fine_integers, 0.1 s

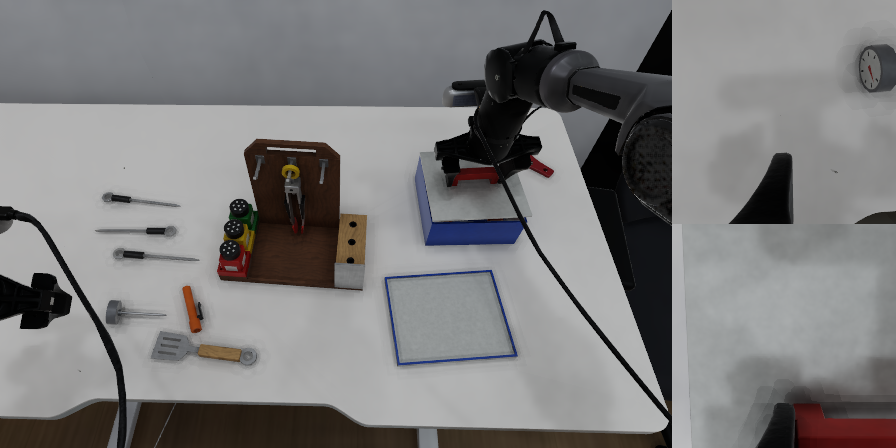R 472 -216 92, 13 -4 -99, 5 -100 4, 72. L 216 348 158, 34 -1 -94, -1 -100 1, 80. Camera 9 -10 634, 56 1 -83, 2 -100 0
47192,-21573,9189,30924,849,2064,7201,21561,34752,15842,30849,-203,5490,7969

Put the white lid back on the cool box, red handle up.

47244,-21633,8590,31250,757,2544,3149,21562,34747,15840,30836,-193,5482,7990
